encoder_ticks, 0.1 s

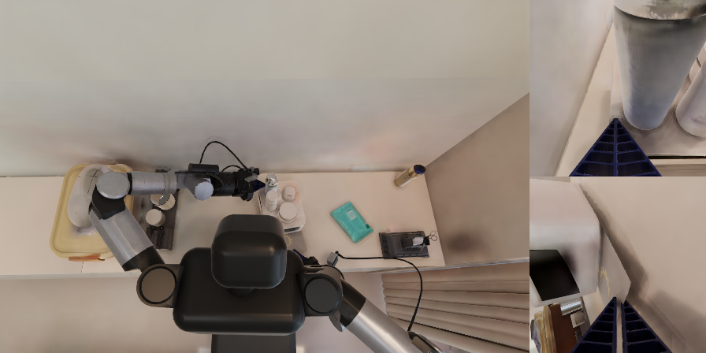R joints 67 -66 16 -137 -23 -23 -8, 124 -183 21, 74 49 -46, -38 -25 -89, 7. L joints 81 156 74 -117 133 0 136, 365 -60 112, 19 -83 -52, -98 -21 -1, 0. Camera 3 -49 1171, 35 -1 -94, 1 -100 1
2814,1295,2234,495,1791,1784,1954,7,2965,3828,2895,717,3557,2053,3600,0

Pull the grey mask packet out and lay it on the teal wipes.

2838,1290,2245,520,1808,1724,1949,0,2967,3829,2889,718,3558,2059,3599,0
